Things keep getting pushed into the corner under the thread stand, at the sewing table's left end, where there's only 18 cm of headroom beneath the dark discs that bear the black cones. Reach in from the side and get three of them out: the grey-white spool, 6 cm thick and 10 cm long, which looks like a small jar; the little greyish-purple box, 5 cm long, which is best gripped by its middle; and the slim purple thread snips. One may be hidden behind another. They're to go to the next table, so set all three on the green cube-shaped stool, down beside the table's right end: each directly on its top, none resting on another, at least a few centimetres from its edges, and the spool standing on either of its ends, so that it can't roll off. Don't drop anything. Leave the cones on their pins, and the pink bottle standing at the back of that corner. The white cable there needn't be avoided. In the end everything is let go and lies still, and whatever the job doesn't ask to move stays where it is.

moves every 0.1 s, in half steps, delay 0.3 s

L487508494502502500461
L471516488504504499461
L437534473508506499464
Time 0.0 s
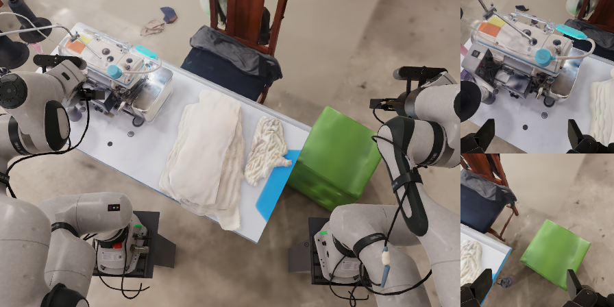C569 R622723378501588547600501496089e607677228 L396723387500587549600502496089e411676234

L406546463514510498474
L383556452518512498484
L378562447522514499495
L378564445522514499500
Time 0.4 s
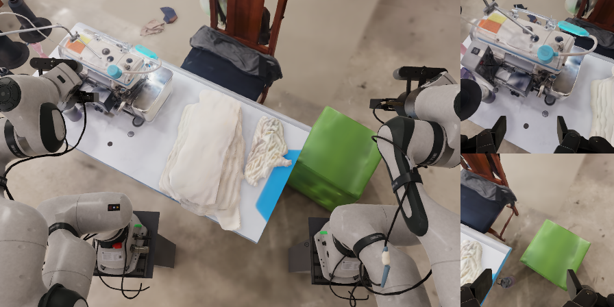C569 R622723378501588547600501496089e607677228 L391726385502587549600501494061e411678233

L380564445524516499500
L381566452522516499500
L380566459522516501500
L379568471520516501500
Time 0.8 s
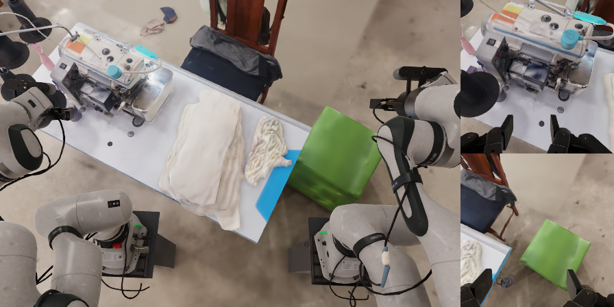C569 R622723378501588547600501496089e607677228 L373736377508583556599498488050e412684229

L374574479518518500500
L366580490514518500500
L359582501512520500500
L358584517510522499500
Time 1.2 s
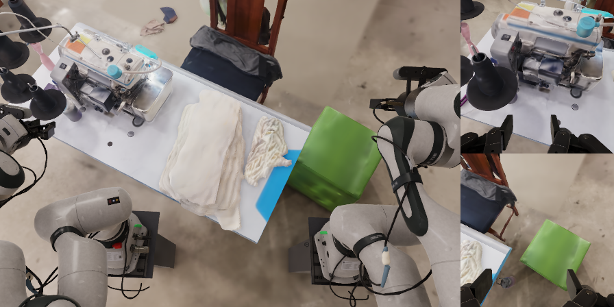C569 R622723378501588547600501496089e607677228 L356745371514575565598498480051e410687227

L359586529508524499500
L361586542508524499500
L364582550508524499500
L369578557508524499500
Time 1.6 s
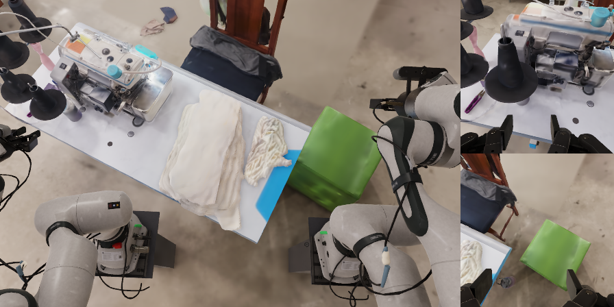C569 R622723378501588547600501496089e607677228 L339755370523567571596498472051e394684230

L374576564510524497500
L382572567511524495500
L388568569513526494500
L391566572515526490500
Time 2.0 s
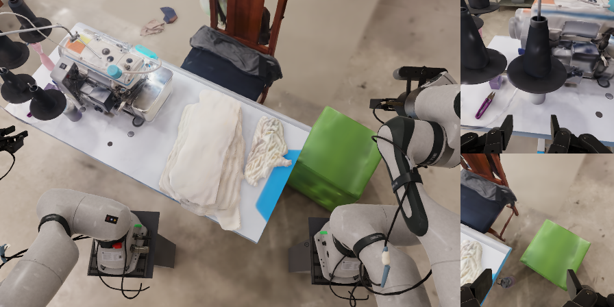C569 R622723378501588547600501496089e607677228 L321768376531562572592498462051e368688238

L391566574517526490500
L393568576518526488500
L393572576520524489500
L409576578517522490500
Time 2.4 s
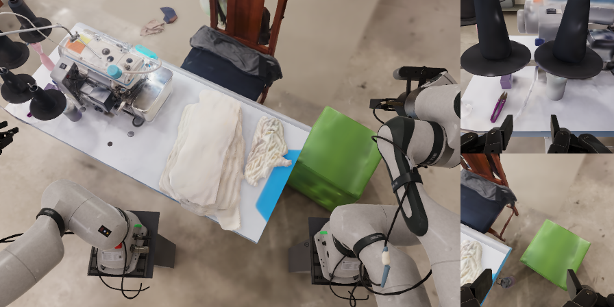C569 R622723378501588547600501496089e607677228 L306778385540559570588499452051e348697249

L420582580515520492500
L449582578511516493500
L467580576509514495500
L489570567505510497500
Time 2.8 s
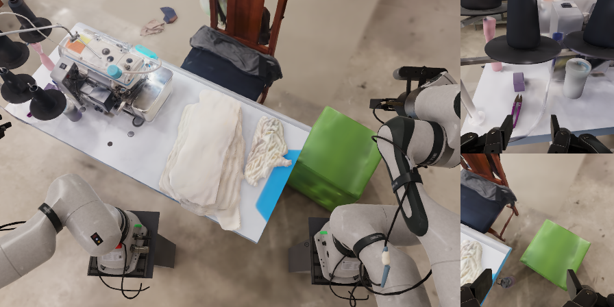C569 R622723378501588547600501496089e607677228 L293787395549552570582499443051e334712262

L502564559504508499500
L511558552
L516554549e489522549
L518554549e489514549
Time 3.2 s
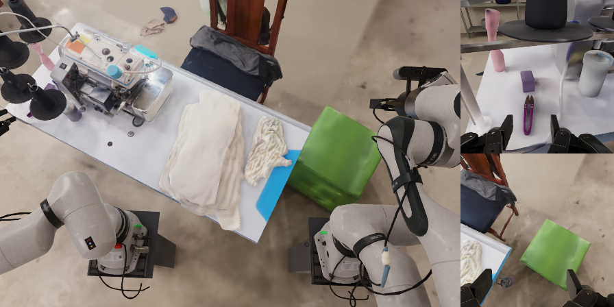C569 R622723378501588547600501496089e607677228 L290798407555547569579499438051e328725274

L517554553
L508538542
L498522528
L490510515
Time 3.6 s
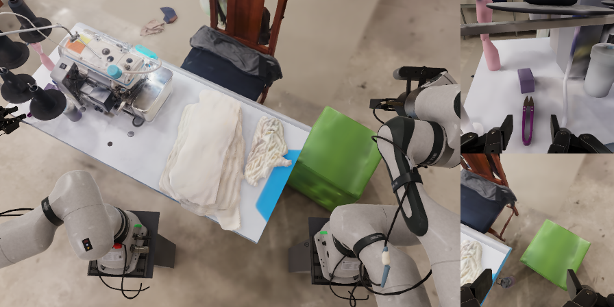C569 R622723378501588547600501496089e607677228 L294806414557546568577499436051e326729280

L485504506
L488504502
L494504503
L501502504
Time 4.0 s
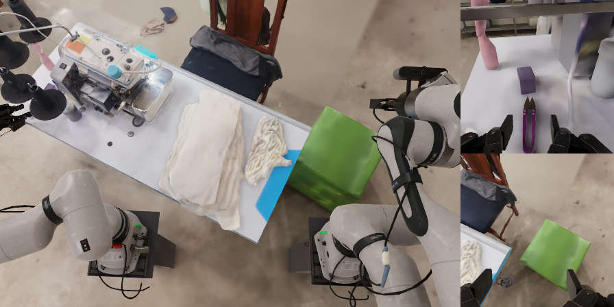C569 R622723378501588547600501496089e607677228 L296809418556547568577500436051e325731283

L503502505
L504500503
hold
hold
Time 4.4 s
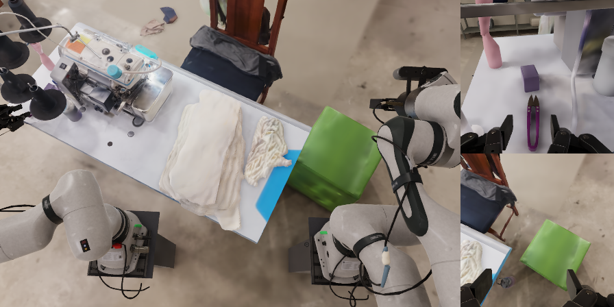C569 R622723378501588547600501496089e607677228 L294809418556547569578500437051e325731284

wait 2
L504512503498498500500
L507526507498496500500
L513534512
L516536516
L516526516e498498514
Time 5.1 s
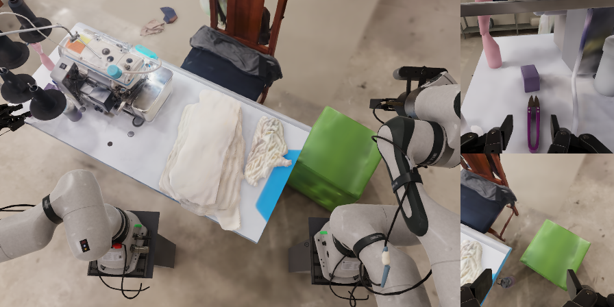C569 R622723378501588547600501496089e607677228 L294810418556547569578500437051e325731285

L514522514e498494516
L511518512
L505514507
L502512502
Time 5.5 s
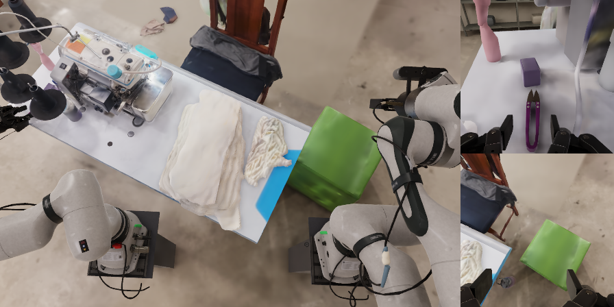C569 R622723378501588547600501496089e607677228 L296815420555547569579499438051e325732286

L500512500
L500514500e498484514
L500516500e498484516
L500516498498500502460
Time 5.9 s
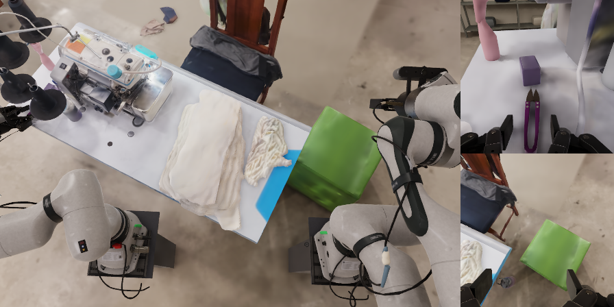C569 R622723378501588547600501496089e607677228 L297817421555546570579500438051e325733288

L501516496495500503460
L503516494494502503460
L505518493494502503463
L505520491494502503473
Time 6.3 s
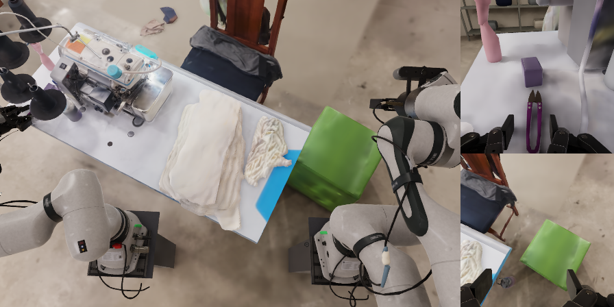C569 R622723378501588547600501496089e607677228 L296817422554544571580500439037e325732289

L505520491494502503483
L506520489494502503486
L506520489494502503486
L506520489494502503486
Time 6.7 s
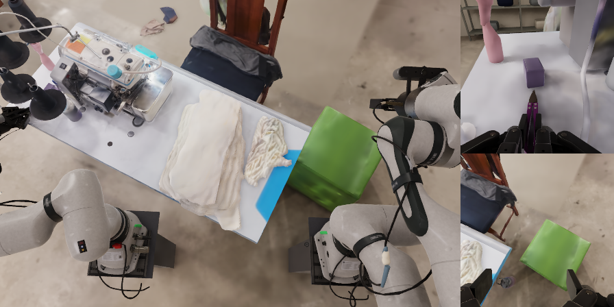C569 R622723378501588547600501496089e607677228 L296817422554544572580500440014e325732289

L506520489494502503490
L506520489494502503490
L506520489494502503490
L506520489494502503490
L506520489494502503490
L506520489494502503490
L506520489494502503490
L506520489494502503490
L506520489494502503490
L506520489494502503490
L506520489494502503490
L506520489494502503490
L501500478494502503490
L496482467494502503490
L495466437494502503490
L497450407496502501490
L506438380
L519432363
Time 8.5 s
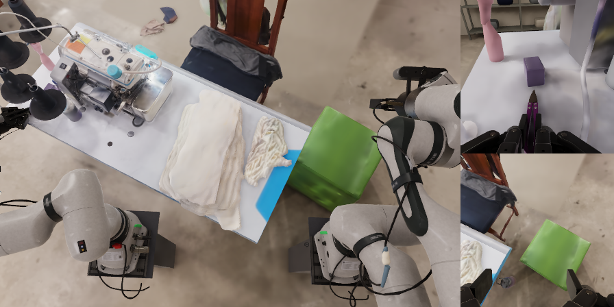C569 R622723378501588547600501496089e607677228 L295817421553546571580501440014e325731288

L547426359498508498490
L575420363500508498490
L620420377500512498490
L656424390498514498490
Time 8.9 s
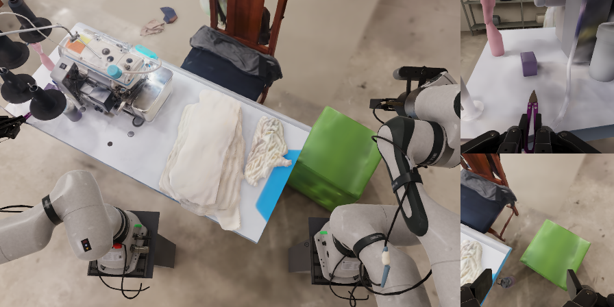C569 R622723378501588547600501496089e607677228 L291812407552548571581501441014e327724278

L683430402498514498490e584414376
L694434409498514500490e591418383
L695440414498514502490
L695442416497512504490
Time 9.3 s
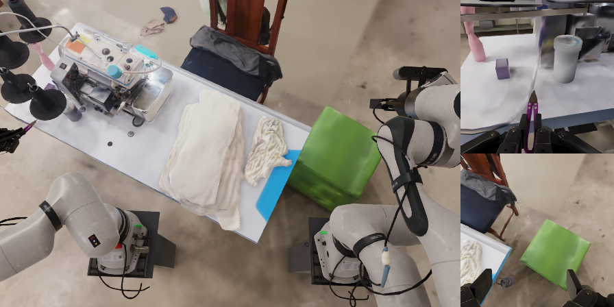C569 R622723378501588547600501496089e607677228 L303803390555546570579500438014e334714262

L695446420495516505490
L694446426495520507490
L695450434495526507490e601430441
L695452444495532509490e591438454
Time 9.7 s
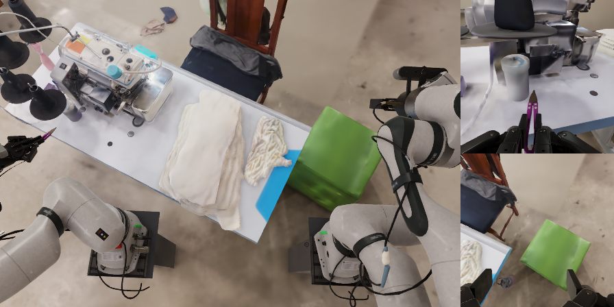C569 R622723378501588547600501496089e607677228 L328795379560544567575498434014e345705248

R488504498500496500460 L698454454497540510490
R478506497498492500460 L699452463497546508490
R454512496498482498460 L698452470497552506490
R435520491496474497469 L695456476495556507490
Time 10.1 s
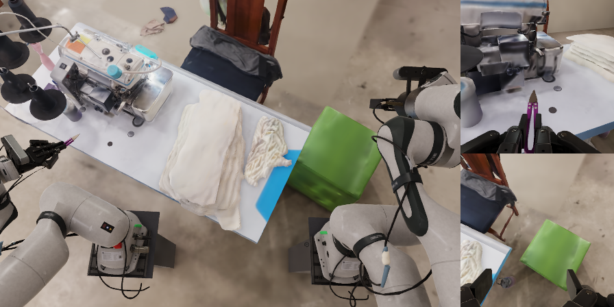C569 R622723378501588547600501496086e607677228 L358788370568544558565499424014e357697240

R391532485495456495478 L692458480495558507490
R358542479495442495488 L690462482495560507490
R328548472493432495500 L690466484495558507490e451498546
R317550467493426495500 L690470486495554507490e438506558
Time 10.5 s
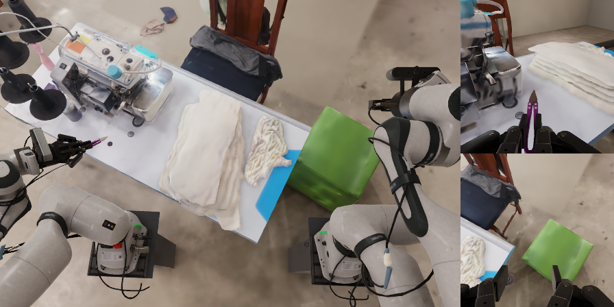C569 R617724378499589546600500503052e611676228 L383781369579543543548500412014e360693240

R315552467493424495500 L689474489495548507490
R317552469493424495500 L686476495497542506490
R318554475493424495500 L688478501499534506490
R319554483493424495500 L689480504499530504490
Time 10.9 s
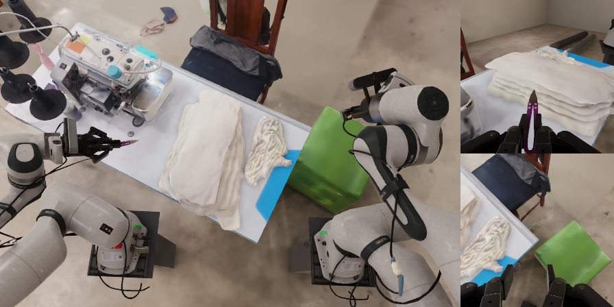C569 R594731376488591540594497534045e622676231 L411777367588544519521500402014e353691248

R318556485493424493500 L693480504500526502490
R316556489491426493500 L693482504500522500490
R314552491491426493500 L695484504500522500490
R311550494491426493500 L695484502500520500490
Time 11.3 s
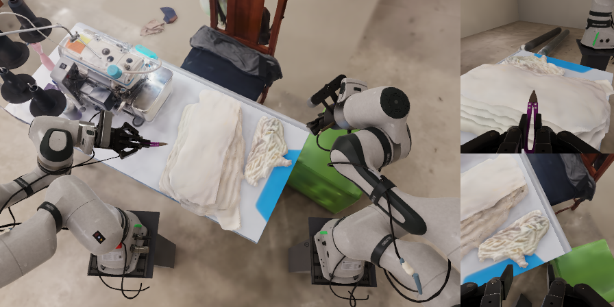C569 R568738370477592530574496567045e633670242 L437776367589546503503499400014e341691265

R318554499491432493500 L695484502498520498490
R326558504491440493500 L693484504498520498490e531530759
R343564511493456495500 L690484510497520495490
R359568515494468497500 L692482512497520495490
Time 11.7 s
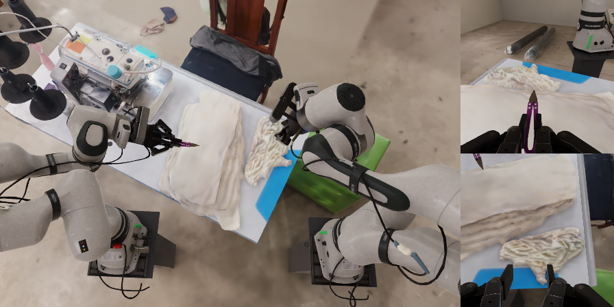C569 R542746366472594518545497589045e633658262 L465776367588548493492500400014e334692297

R374572519498480500500 L640478513497512494490
R384574519498488502500 L585478512497506494490
R417552517500494502500 L537476509497500494490
R446530515 L507476509495496493490
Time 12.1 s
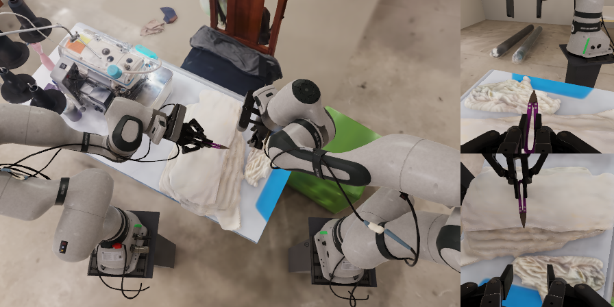C569 R520755364472596508524499597045e619650282 L492777367586549484481500402014e342694332

R470508512 L499474504495496493490
R481494509 L502472500495498493490
R485490506 L505474495497498494490
R487492504 L505478491
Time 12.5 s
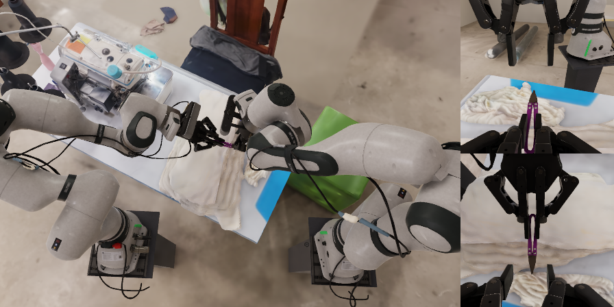C569 R510764366473596506521499598045e607648291 L499777369585549482479500402014e348695343

R490494503 L506484489
R494498501 L501492490
R496500499 L499498494
L497502495
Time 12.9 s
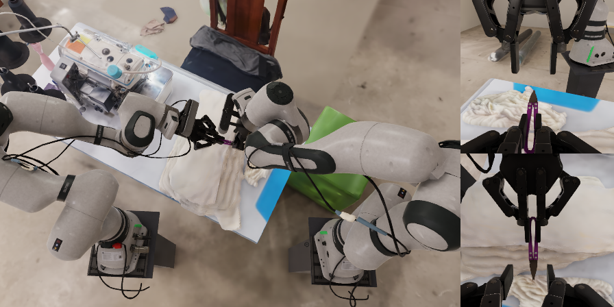C569 R509763367472596507521499598045e606648292 L499775370587546483481499402014e346697342

L496504497
L498506500
L498506502
L498506502
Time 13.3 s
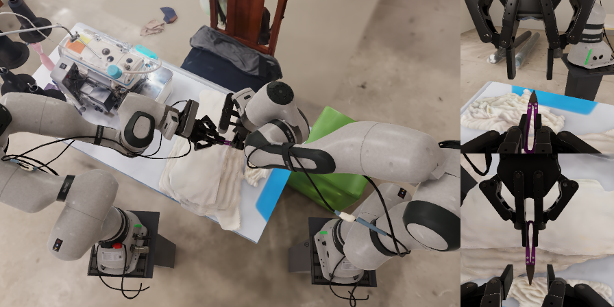C569 R508763367471595507521499598045e606648292 L500773369587546482480499402014e346698341

L498506502
L498506502
L498506502
L498506502
L498506502
L498504502
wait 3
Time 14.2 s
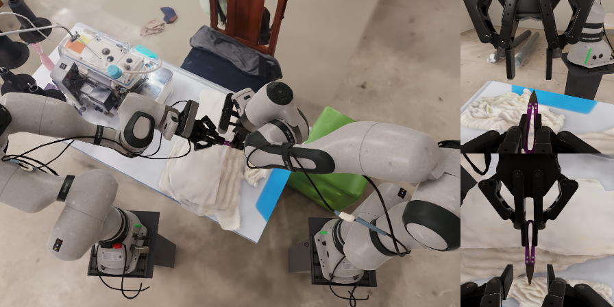C569 R508763367471595507521499598045e606648292 L500774368587546482480499402014e346697341

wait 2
R496512499
R492524501
R488540500
R488548500
R488548500
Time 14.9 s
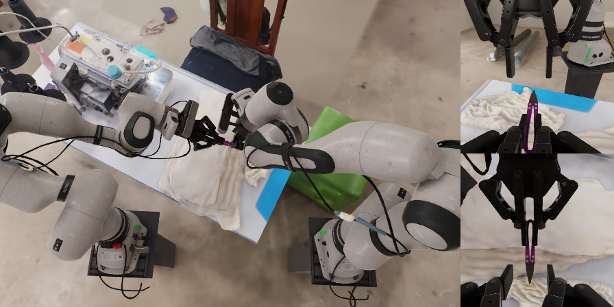C569 R508764367471595507521499598045e605648293 L499774368587547482480499402014e346697341

R490542501
R492534501
R494526501
R494522501
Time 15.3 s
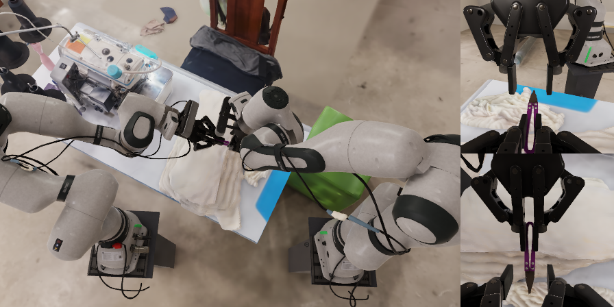C569 R506769367471595507521499598045e601648295 L499774368587547482480499402014e346697341

R494520501
R494518501
R494514501
R494512501
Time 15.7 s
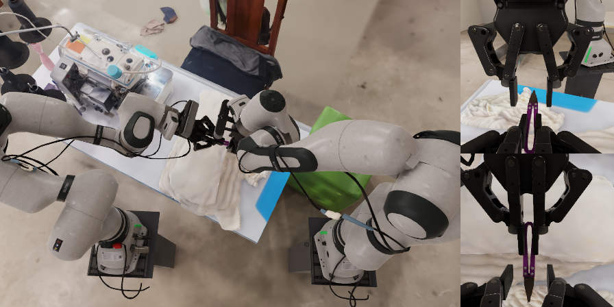C569 R505773367471595507521499598045e598649297 L499774368587547482480499402014e346697341

R496506501500498500460
R496504501500498500460
R498500502500500500460
R498500502500500500467
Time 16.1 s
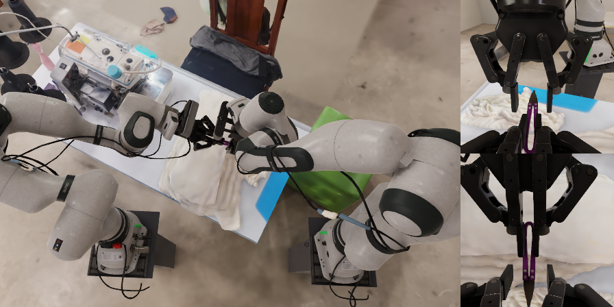C569 R504776367471595507521499598043e596649298 L499774369587547482480499402014e346697341

R498500502500500500477
R498500502500500500485
R498500502500500500485
R498500502500500500485
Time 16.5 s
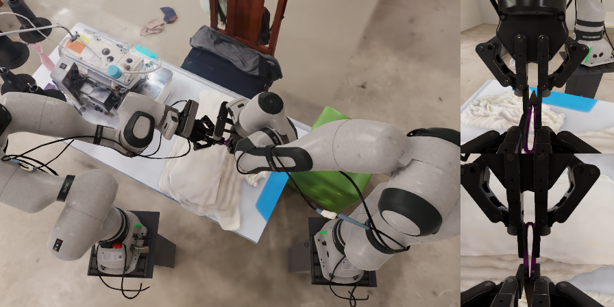C569 R504776367471595507520499598015e596649299 L499774369587547482480499402014e346697341

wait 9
L502500498
L502498498
L502498498
L502498498500502500528
L502498498500502500528
L502498498500502500528
L500500502500500500518
R507502495 L497502504500498500508
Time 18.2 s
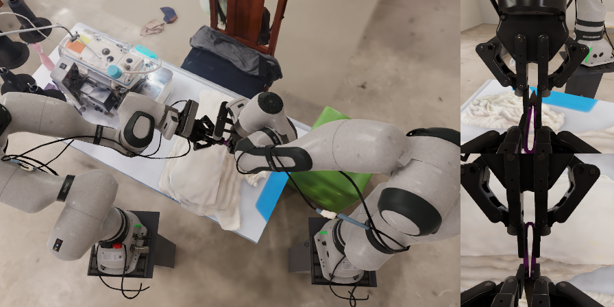C569 R504776367471595507520499598015e596649299 L499774369586547482480499402019e346697341

R509502495 L497502506
R509500495 L497502506
R509500495 L497502506
R509500495 L497502506
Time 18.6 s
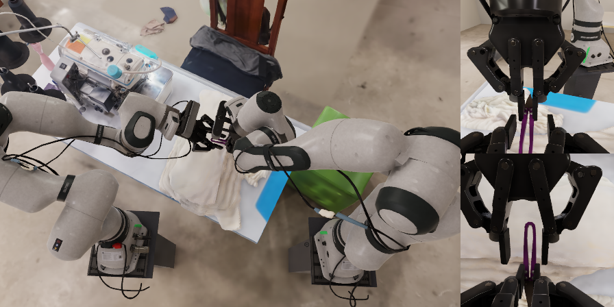C569 R503776368471595507520499598015e595649299 L500774368586547481479499402042e347697342

R509500495 L497502504
R507500495 L497502504
R506498497
R516496502500502500490 L471502508
R525494505500506500490 L442502512
R539492511500510500490 L389502513500496498540
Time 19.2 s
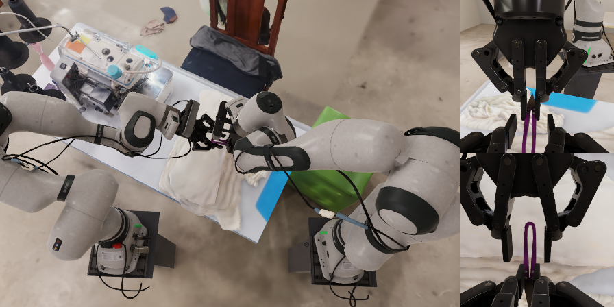C569 R503776367471596507520499598015e595649299 L500774368586547481479499402042e346697341

R548492515500514500490 L347500509501496496540
R585492526500524500490 L317496493503490494540
R620490537500536500490 L307490478503486490535
R655488547500546500490 L309484464506482489526
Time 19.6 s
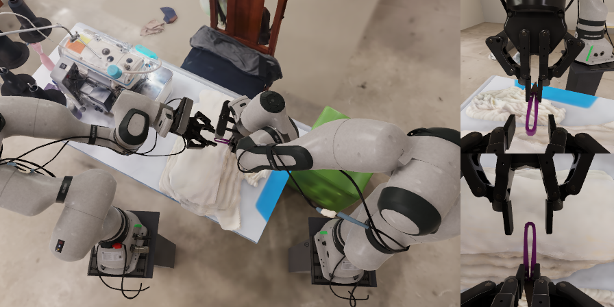C569 R507776368472596507523500597015e597649299 L492775372587547483482498402049e342697333

R675486552500550498490 L316482459506480487516
R681484551500552498490 L324482460508480487506
R681482549500554498490 L328482462508480487500
R679484547500554498490 L329488469508476489500e576518282
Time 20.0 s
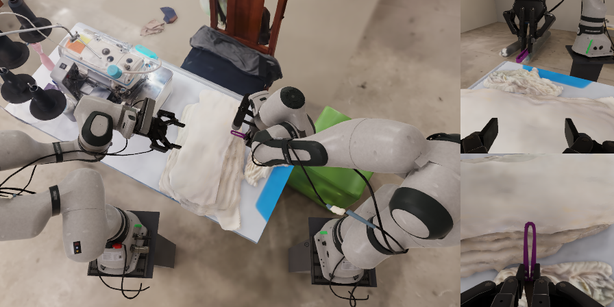C569 R523777375473596510538501593015e603648295 L462776373589545491492496400086e332697299

R677484546498554498490 L330494473508474489500e586520316
R677486546498554498490 L327502480508468489500
R677486546496554497490 L325508484510464489500
R677488546495552495490 L324516490510458489500
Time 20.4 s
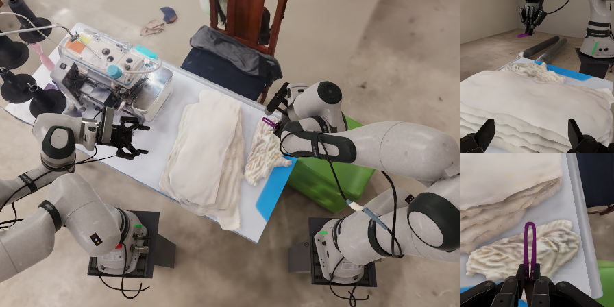C569 R550775384477596517561501580015e612648288 L433775369591541504506497400089e339698263

R677488548495552495490 L323522492509456491500
R677490550495554495490 L325528494511452491500
R676488554495554495490 L325530494511450491500e555540437
R677490561495554495490 L327530499511448491500
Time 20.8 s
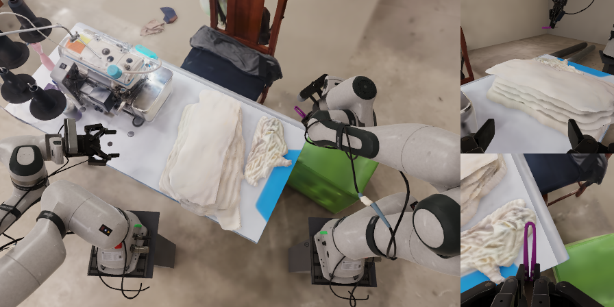C569 R577774392482596522579501561015e615649283 L405778368589537526529498404089e352700243

R681496565493554495490 L326530504513448492500
R683512567491554495490 L330532517513450492500
R685528568489556494490 L332536530515452492500
R683550565489556494490 L342540545517458490500
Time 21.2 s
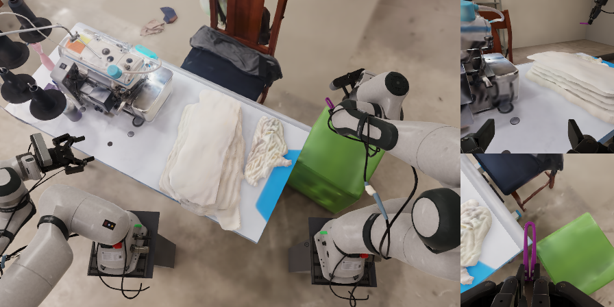C569 R603772399487596526592502539015e615649282 L377784367579534550554497416089e360704234

R681568565489556494490 L349546558517464490500
R669594563491554493490 L365556574517474490500
R663616563493552493490 L375562588517482492500e416616551
R648642555493546491490 L396562599517488492500e412610565
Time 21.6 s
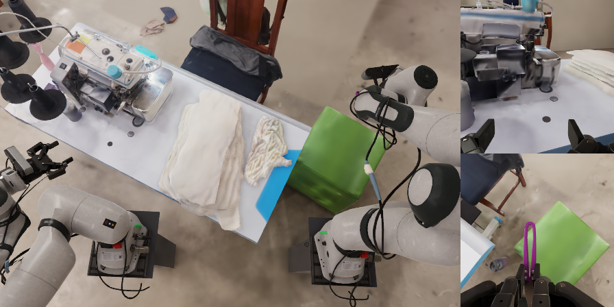C569 R629775405494596526599503513015e614649292 L352791368565531570574497432089e361712231

R639660547493542491490 L411558605517490494500
R618676538493534491490 L441548605517492496500
R600688534493530491490 L464540602514494498500
R577698527495524493490 L487528595512496500500e444534571
